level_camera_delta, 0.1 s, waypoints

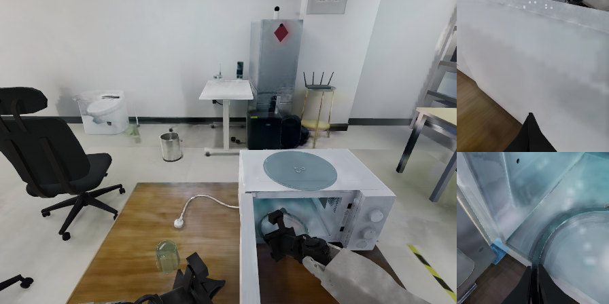R 129 630 534, -49 52 70, 82 0 57, 7. L -20 508 302, 75 34 57, 60 1 -80, 0. Base. Camera 692, 0 48 88, 100 0 0

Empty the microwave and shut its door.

R507496472499500500493 L500500501500499500500 B500500500
